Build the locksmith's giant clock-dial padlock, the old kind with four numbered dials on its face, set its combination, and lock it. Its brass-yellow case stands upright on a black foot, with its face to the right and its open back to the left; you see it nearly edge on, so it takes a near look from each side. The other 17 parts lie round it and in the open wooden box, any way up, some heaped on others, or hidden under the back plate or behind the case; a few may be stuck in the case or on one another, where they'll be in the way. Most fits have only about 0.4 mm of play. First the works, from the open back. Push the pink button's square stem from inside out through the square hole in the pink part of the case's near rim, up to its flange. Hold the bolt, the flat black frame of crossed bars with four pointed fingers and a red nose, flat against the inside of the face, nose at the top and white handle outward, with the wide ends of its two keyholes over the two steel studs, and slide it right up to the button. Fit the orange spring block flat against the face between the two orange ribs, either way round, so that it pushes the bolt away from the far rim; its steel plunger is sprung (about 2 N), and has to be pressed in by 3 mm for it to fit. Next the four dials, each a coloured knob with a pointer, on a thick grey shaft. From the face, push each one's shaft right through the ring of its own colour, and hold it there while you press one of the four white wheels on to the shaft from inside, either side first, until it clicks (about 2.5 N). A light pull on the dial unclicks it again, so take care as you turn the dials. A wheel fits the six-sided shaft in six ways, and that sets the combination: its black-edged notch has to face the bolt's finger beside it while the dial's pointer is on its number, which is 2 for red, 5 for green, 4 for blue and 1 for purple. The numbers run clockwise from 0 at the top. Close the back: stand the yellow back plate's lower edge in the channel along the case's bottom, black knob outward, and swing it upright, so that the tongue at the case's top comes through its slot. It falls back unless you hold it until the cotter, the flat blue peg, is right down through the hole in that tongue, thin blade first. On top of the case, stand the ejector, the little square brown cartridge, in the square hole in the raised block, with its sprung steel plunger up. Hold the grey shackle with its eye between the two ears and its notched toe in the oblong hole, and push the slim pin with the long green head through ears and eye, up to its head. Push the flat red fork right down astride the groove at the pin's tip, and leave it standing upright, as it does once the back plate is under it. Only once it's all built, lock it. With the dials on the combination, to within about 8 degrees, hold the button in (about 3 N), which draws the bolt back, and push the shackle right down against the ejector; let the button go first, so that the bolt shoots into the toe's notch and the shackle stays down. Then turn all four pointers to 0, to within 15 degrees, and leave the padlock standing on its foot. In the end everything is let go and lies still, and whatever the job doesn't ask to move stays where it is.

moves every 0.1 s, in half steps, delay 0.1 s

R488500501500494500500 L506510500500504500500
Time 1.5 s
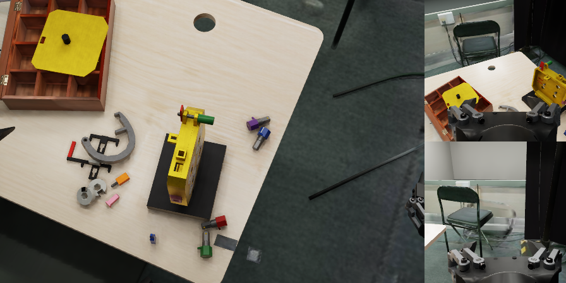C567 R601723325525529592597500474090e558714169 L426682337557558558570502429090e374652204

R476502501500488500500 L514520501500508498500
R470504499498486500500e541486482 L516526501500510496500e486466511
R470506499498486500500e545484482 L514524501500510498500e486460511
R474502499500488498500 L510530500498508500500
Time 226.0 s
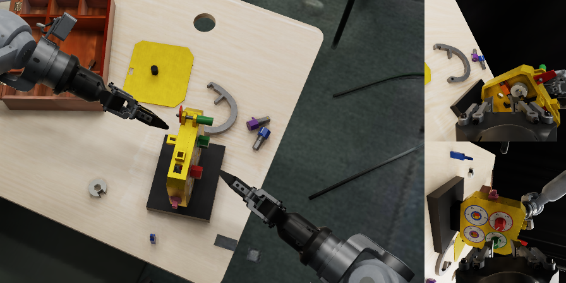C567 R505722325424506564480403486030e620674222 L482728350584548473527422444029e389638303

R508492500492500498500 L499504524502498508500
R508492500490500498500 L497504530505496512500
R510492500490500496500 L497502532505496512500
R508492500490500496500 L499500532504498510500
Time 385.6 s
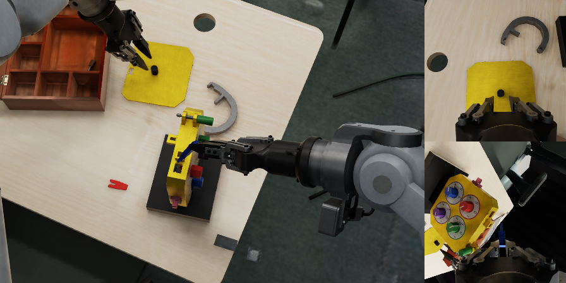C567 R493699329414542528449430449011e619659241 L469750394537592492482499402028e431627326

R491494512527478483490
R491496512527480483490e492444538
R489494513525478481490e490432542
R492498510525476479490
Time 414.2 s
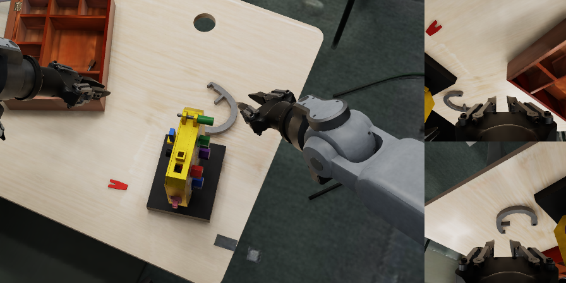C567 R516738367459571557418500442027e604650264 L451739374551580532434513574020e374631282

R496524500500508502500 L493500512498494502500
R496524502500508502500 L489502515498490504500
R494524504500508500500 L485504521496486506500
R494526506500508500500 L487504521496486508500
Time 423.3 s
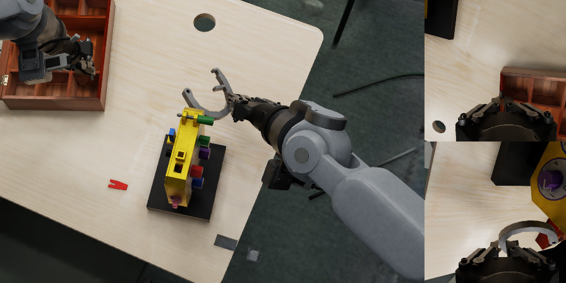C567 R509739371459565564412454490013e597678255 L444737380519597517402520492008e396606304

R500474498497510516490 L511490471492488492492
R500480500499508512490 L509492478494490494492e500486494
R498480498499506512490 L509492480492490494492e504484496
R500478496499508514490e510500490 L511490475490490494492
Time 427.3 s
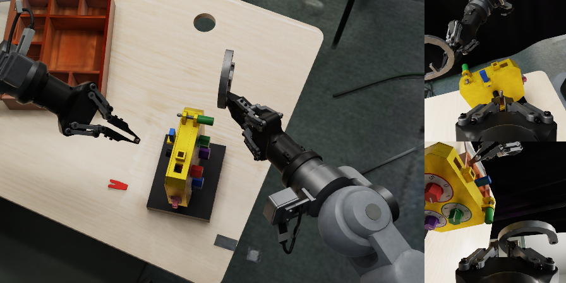C567 R507708355443525578505406534013e600698223 L472714336577559476456522413008e376622286

R501460486492494494490 L520486489490494490492
R501462486492492494490 L517488487490494490492
R501468486492490492490 L521486487487492489492
R504470490494488492490 L523486487485492489492
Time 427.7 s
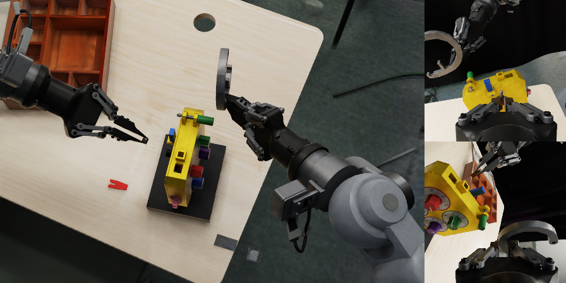C567 R507703351439536571497410543013e604693226 L477710334583550476463518409008e376623285

R501472488494486492490 L523486485485494489492
R504476490492488490490 L523486487488494491492e498512498
R503476488490490496490 L521486487488494491492e496516494
R499476482490492502490 L523482487487494489492
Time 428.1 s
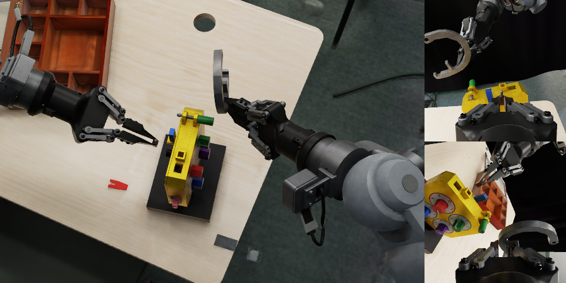C567 R506700348435543563489413548013e606689230 L481708333587543476469512406008e376624286

R501478478488492503490 L521486487487494489492
R501478478488492503490e514478509 L522486489488494491492
R501476486492494502490 L518490491490494492492
R501486484492496500490 L516492491492496494492
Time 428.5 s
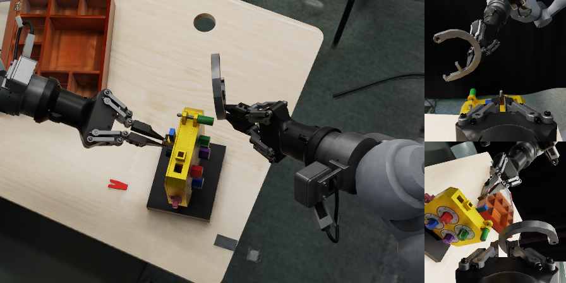C567 R505697343431547555488418556013e608686232 L485705331591534478474506404008e376625286

R499490482492496502490 L512494491494498494492
R501486484492496502490 L512494491494498494492
R501486486492496502490 L510496494494498496492e498510498
R502486490494496502490 L510496492496498496492e496510496
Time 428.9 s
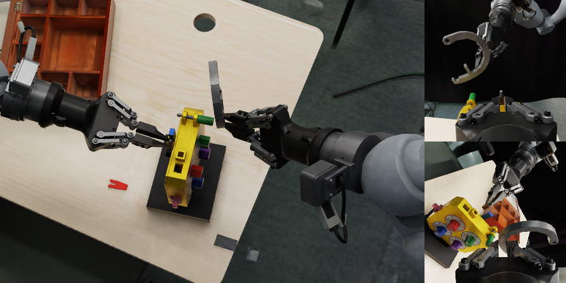C567 R505697339428550549487422561013e609684233 L487704330593530479477502403008e376625287

R504490492494498500490 L510494494498498496492
R504488492496498500490 L510494494496498496492
R502488492496498502490 L508494496
R502490494 L506498494498500496492
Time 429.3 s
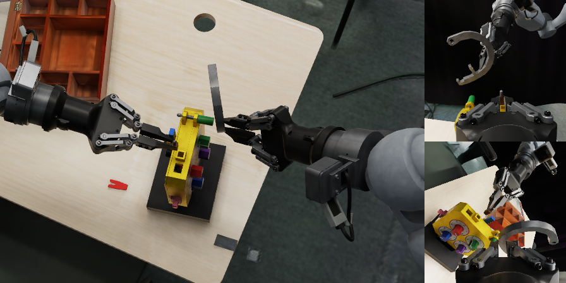C567 R504696336427552544486425565013e609683234 L489703330594527480479499402008e376626286

R502490496498498502490 L506500496
R502490494496496502490 L502504496
R504490494 L502504500e498508498
R502488494496498500490 L502504500e498508498
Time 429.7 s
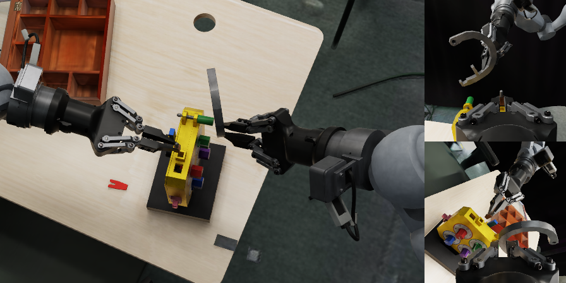C567 R504696335426552541486427567013e609683234 L489703329594526479479499402008e377626287

R500488492496498502490 L502502500
R502488496496498502490 L502504500
R502490494496496502490 L502504500
R500490494496496502490 L502504500
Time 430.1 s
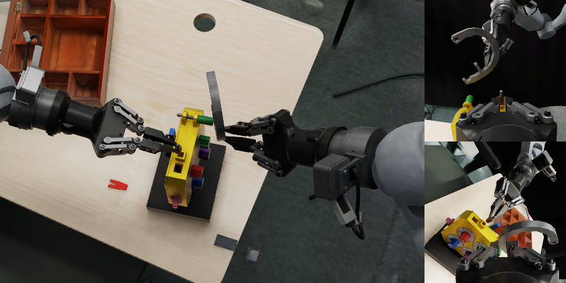C567 R504696332424553538485430570013e610682234 L490704329594526479479499402008e377627287

R500488494 L502504500
R500490496498498500490
R500490498
R502490504
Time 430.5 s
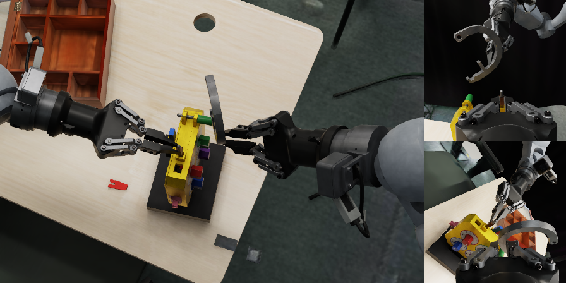C567 R504695331423554535484432571013e610682235 L490705329594526479479499402008e377626288

R500492502
R500492502
R500492502
R500492502
R500492502
R500494502
hold
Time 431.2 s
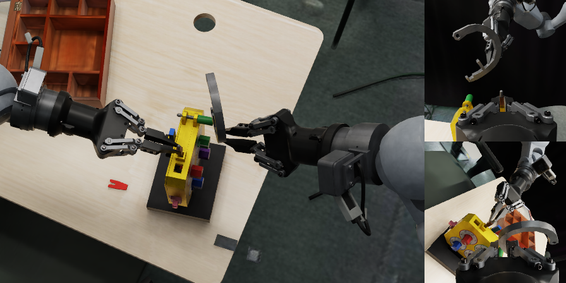C567 R504694331423554535484432571013e610682235 L490705329594526479479499402008e377626288

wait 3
L502504498
L504506496
L502506496
L500502496
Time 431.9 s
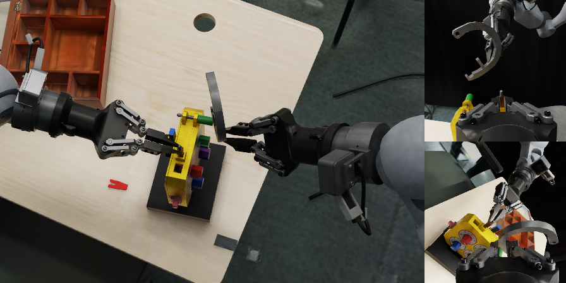C567 R504694331423554535484431571013e610682235 L490706329594526480479499402008e378626289

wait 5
L502502498
L502504498
L500506500
L500508500
